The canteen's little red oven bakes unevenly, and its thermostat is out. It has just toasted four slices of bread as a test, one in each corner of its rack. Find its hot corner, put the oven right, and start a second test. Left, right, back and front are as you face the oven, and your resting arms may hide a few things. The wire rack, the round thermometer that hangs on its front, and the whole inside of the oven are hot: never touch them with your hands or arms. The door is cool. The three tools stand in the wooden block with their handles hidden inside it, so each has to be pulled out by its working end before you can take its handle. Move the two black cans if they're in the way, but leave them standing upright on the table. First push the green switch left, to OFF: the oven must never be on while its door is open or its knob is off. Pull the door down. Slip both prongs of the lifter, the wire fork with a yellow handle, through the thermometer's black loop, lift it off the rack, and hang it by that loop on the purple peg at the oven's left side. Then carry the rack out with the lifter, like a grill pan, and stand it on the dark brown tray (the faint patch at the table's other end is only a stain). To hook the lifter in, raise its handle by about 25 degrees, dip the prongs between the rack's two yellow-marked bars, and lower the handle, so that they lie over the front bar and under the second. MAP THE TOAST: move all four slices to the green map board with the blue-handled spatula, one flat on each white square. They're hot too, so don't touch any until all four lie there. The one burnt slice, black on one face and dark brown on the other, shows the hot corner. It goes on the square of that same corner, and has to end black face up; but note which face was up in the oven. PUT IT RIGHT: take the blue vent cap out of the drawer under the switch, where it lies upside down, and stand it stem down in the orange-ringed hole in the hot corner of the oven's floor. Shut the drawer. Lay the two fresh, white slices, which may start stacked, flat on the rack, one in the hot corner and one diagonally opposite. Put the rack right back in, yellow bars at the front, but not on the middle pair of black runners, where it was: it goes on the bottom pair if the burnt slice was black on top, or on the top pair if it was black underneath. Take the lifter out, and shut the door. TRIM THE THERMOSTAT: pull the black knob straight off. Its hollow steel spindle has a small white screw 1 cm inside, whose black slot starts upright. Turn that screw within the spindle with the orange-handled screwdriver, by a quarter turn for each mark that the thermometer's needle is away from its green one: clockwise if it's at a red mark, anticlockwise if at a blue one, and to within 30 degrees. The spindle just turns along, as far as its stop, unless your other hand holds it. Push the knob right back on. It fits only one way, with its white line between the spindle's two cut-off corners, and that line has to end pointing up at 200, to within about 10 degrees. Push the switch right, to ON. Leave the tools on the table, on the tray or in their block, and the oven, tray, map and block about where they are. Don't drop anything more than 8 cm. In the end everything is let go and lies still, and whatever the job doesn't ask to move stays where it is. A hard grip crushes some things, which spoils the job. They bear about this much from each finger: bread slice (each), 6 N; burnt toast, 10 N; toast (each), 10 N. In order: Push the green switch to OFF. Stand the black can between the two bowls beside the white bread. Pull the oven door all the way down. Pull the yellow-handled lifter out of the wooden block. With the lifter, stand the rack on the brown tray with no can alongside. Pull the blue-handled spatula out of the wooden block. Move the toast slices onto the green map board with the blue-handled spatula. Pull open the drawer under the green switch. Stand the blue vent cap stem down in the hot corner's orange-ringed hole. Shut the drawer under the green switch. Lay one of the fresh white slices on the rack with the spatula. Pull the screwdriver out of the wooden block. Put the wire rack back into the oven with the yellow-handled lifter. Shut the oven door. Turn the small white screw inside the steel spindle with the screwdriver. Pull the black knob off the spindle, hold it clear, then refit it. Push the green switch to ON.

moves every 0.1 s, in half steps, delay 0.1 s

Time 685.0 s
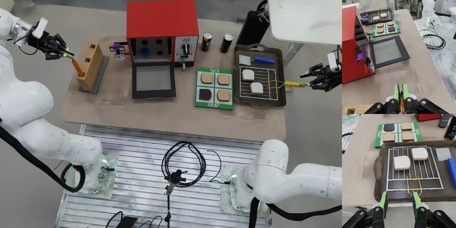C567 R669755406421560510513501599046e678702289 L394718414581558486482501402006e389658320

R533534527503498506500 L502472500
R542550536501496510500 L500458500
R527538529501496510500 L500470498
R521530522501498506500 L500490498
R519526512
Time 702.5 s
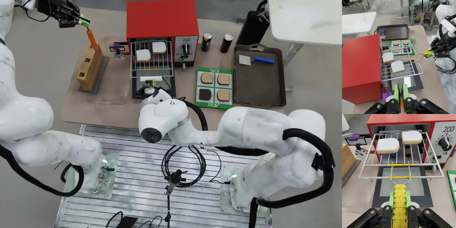C567 R483731384496553585600500505020e593658293 L428679424581558497497500400006e391658311

L542498515500496498495
L553496520500494498495
L576498528500492500495
L550498519
L542496515500496498495
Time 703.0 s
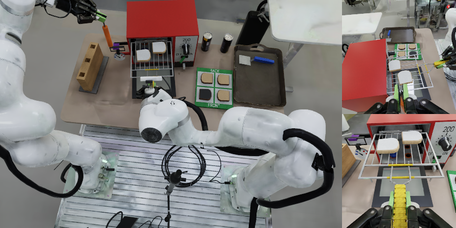C567 R483731384496553585600500505020e593658293 L440678428581558501501500400006e393657311

L550496519500494498495
L573498526500492500495
L550500519
L542504517500496498495
L553508520
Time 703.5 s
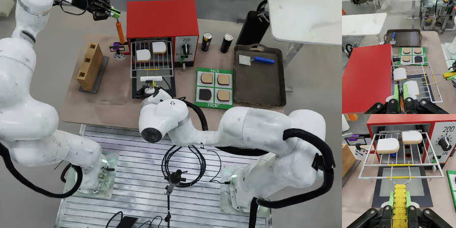C567 R483731384496553585600500505020e593658293 L453678433582558505506500400006e395657312

L565510521500496500495
L554516518
L535516510
L533522508
L529518511
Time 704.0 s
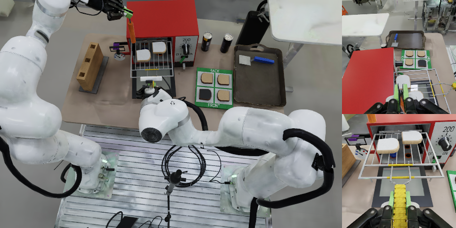C567 R483731384496553585600500505020e593658293 L466682436581558506508500400006e397657314

L521512508
L517510504
L515510504
L515510504
L513508505
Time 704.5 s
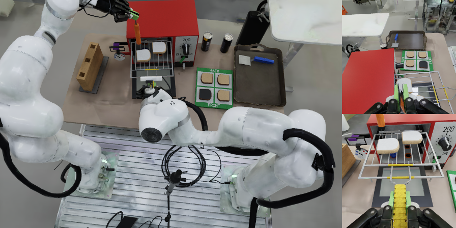C567 R483731384496553585600500505020e593658293 L470685437581558507508500400006e398657315

L515510504
L513510507
L509506505
L502502502
hold
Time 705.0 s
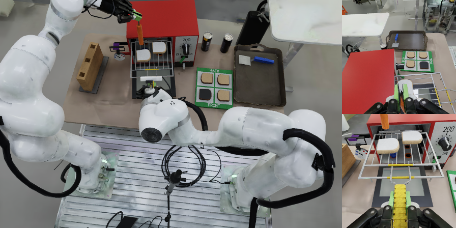C567 R483731384496553585600500505020e593658293 L473686438581558507508500400006e398657316

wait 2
L506522501
L514542500500498498495
L512548499
L506534495
L498512486
